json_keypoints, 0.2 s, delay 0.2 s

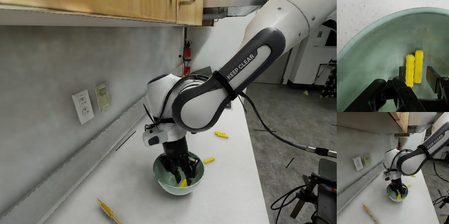R 553 217 35, -26 -3 -97, -95 -14 26, 34. Camera 344 542 484, 58 -68 -45, -77 -64 -1
{"arm": {"points": [584.2, 220.6, 150.6, 578.6, 221.0, 27.8, 527.4, 213.2, 41.8]}}

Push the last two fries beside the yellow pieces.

{"arm": {"points": [587.8, 222.3, 140.2, 581.7, 222.4, 17.3, 530.5, 214.7, 31.6]}}
